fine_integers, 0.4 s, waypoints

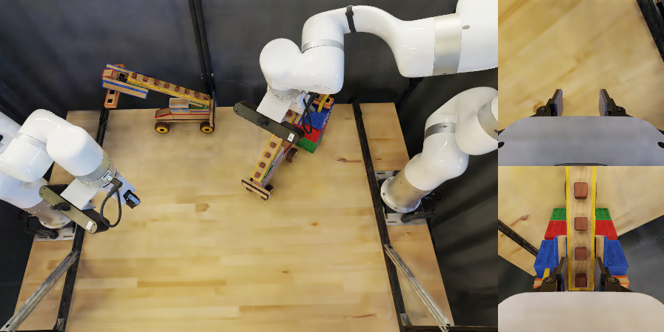R 175 -191 272, 31 -22 -92, 58 82 0, 31. L -33 269 183, 1 0 -100, 58 82 0, 48. Camera -350 -63 988, 44 0 -90, -4 -100 -2
17463,-19074,27248,8388,26333,-1621,3119,-3347,26883,18267,9494,29834,-8,4779

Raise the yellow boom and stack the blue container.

17392,-18990,26277,8504,26801,-1439,1962,-3363,26886,18274,9497,29839,4,4930
